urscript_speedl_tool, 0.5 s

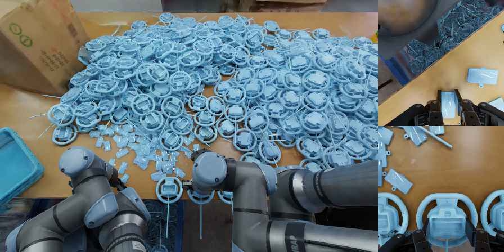R 45 719 104, 0 100 0, 100 0 -4, 58. L -281 747 130, 0 100 0, -80 0 60, 24. Camera 762, 0 89 46, 100 0 0

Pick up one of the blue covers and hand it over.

speedl(in_tool([0.000, 0.000, 0.009, 0.00, 0.00, 0.00]), a=5) # right
rq_move(34) # right
speedl(in_tool([0.000, -0.001, -0.038, 0.00, 0.00, 0.00]), a=5) # left
rq_move(184) # left
